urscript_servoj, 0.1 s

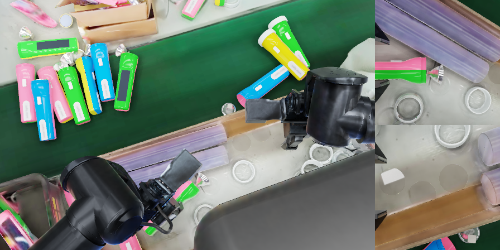R joints -28 -51 68 -120 -6 80 37, 295 -244 58, 0 0 -100, 94 -35 0, 63. L joints -17 39 -54 -129 54 87 18, 233 87 83, 12 -24 -96, -90 -44 0, 48. Camera 137 71 916, 28 -10 -95, -32 -95 0
servoj([-0.4888, -0.8869, 1.1798, -2.0974, -0.1061, 1.4026, 0.6391]) # right
rq_move(104) # right
servoj([-0.2934, 0.6805, -0.9423, -2.2429, 0.9408, 1.5185, 0.3149]) # left
rq_move(141) # left

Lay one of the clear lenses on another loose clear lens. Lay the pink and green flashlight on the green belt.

servoj([-0.4921, -0.8869, 1.1847, -2.0962, -0.1053, 1.4002, 0.6399]) # right
rq_move(106) # right
servoj([-0.3010, 0.6750, -0.9466, -2.2357, 0.9421, 1.5241, 0.3126]) # left
